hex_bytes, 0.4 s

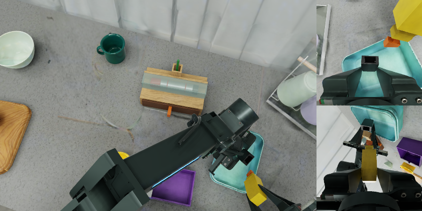R 213 605 49, -45 28 85, -62 58 -53, 32. L 226 716 162, 52 85 -5, -62 34 -70, 32. Camera 780, 0 92 39, 100 0 0

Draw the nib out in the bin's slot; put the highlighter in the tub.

800800800800800800FFF8047FF7F98047FD7F7781
